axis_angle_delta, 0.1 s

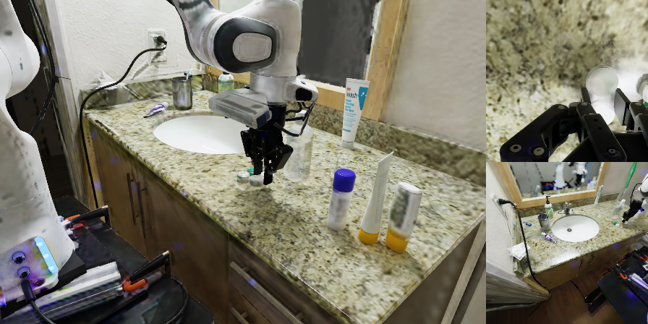R 417 -186 37, 0 1 -100, 14 99 1, 29. Camera -92 -580 377, 67 60 -43, 67 -74 2

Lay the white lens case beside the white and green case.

position: 1.3 -0.5 -1.3; rotation: -0.48 -0.04 0.87 0.6; gripper: 0.0
